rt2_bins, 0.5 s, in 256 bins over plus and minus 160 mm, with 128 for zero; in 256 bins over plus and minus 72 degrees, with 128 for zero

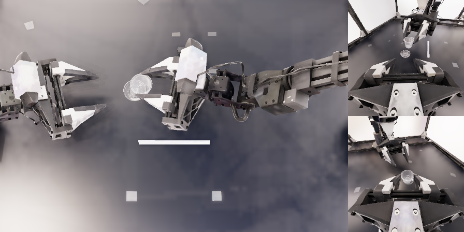R 105 60 69, 18 92 -35, 98 -20 0, 38. L 97 156 50, 27 -90 -36, -96 -29 1, 59. Camera -161 -4 798, 27 1 -96, 0 -100 -1

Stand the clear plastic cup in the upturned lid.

0 129 135 124 128 128 128 253 128 128 129 128 128 128 1
